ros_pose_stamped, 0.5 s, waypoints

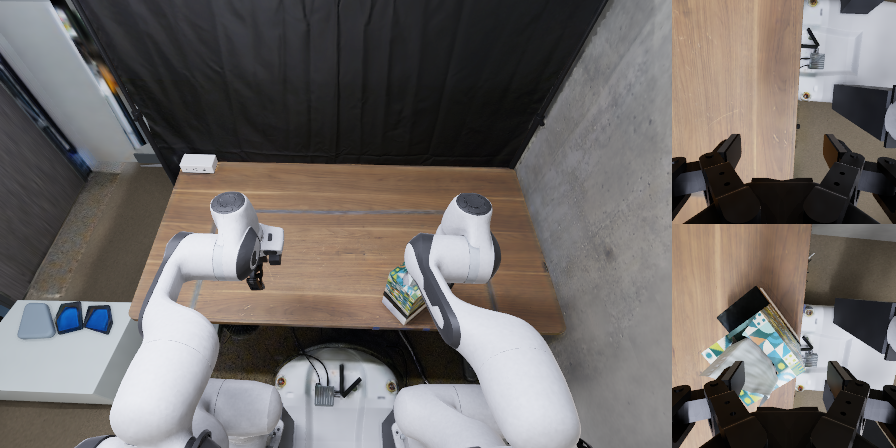R 341 -260 312, 2 1 -100, -100 -6 -2, 72. L 339 215 306, 2 -4 -100, -100 -3 -2, 72. Camera -128 -2 1236, 56 1 -83, 2 -100 0
right_pose: {position: {x: 0.3406, y: -0.2596, z: 0.3115}, orientation: {x: -0.729, y: 0.684, z: -0.001, w: 0.011}}
right_gripper: {position: 0.0724}
left_pose: {position: {x: 0.3394, y: 0.2152, z: 0.3059}, orientation: {x: 0.716, y: -0.698, z: 0.021, w: 0.008}}
left_gripper: {position: 0.0724}

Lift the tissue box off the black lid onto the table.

right_pose: {position: {x: 0.3595, y: -0.2914, z: 0.3063}, orientation: {x: -0.767, y: 0.638, z: 0.065, w: 0.014}}
right_gripper: {position: 0.0591}
left_pose: {position: {x: 0.3463, y: 0.1395, z: 0.2818}, orientation: {x: 0.761, y: -0.645, z: 0.056, w: 0.045}}
left_gripper: {position: 0.0591}
